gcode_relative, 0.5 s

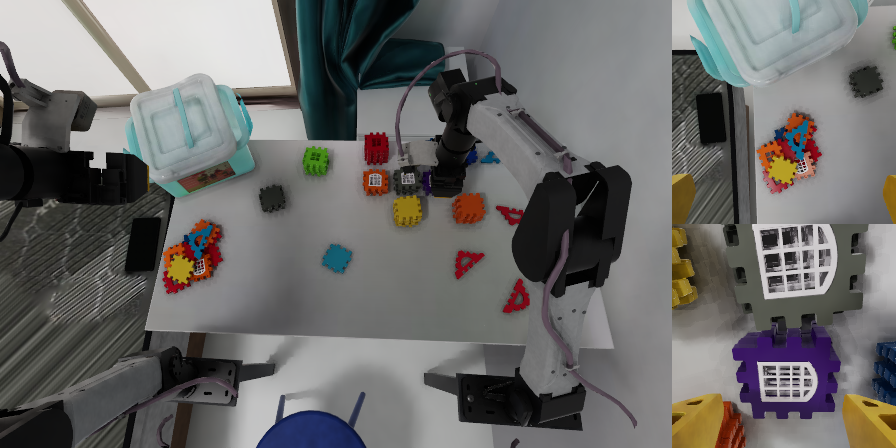R 433 -184 49, 0 0 -100, 100 -2 0, 60. L 273 348 309, 47 0 -88, -2 -100 -1, 94. Camera 54 -5 719, 36 6 -93, 6 -100 -4

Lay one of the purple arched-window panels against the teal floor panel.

T1 G91 G1 X4.1 Y1.4 Z-9.8 A0.0 B0.0 C0.0 S59.6
